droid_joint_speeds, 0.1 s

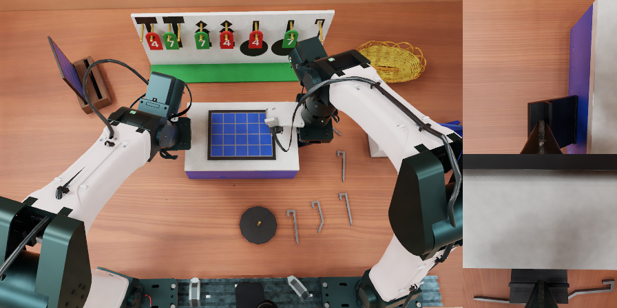R joints 19 111 84 -63 1 -71, 339 -136 86, -1 -1 -100, 100 -1 -1, 0. L joints -18 94 57 -34 -6 -16, 340 164 81, 34 0 -94, 0 -100 0, 0. Camera 56 26 795, 32 1 -95, -1 -100 -1

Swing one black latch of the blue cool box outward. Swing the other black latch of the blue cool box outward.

[-0.01, 0.00, -0.01, 0.01, 0.00, -0.01, 1.00, 0.00, 0.00, 0.00, 0.00, 0.00, 0.00, 1.00]
